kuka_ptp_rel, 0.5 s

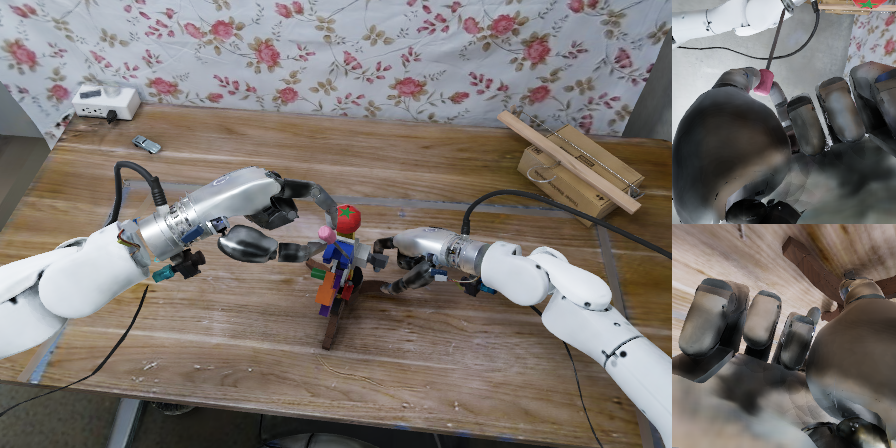R joints -28 -53 -48 -87 -15 17 20, 536 -89 63, -20 68 -71, -96 -28 1, 30, tips 30 -138 245, 30 -178 245, 29 -143 144, 51 -138 138, 63 -148 117. L joints 50 71 23 -128 -8 -18 -1, 400 -2 378, -12 -85 -51, 87 -33 35, 13, tips -39 158 226, -40 182 227, -14 157 133, 6 159 130, 23 168 117. Camera 36 -36 891, 60 4 -80, 6 -100 0

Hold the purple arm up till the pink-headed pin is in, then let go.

R: GRIP(32.3)
L: PTP_REL {A1 22.47, A2 -0.98, A3 -19.86, A4 -5.53, A5 -25.73, A6 10.89, A7 4.61}
L: GRIP(0.0)
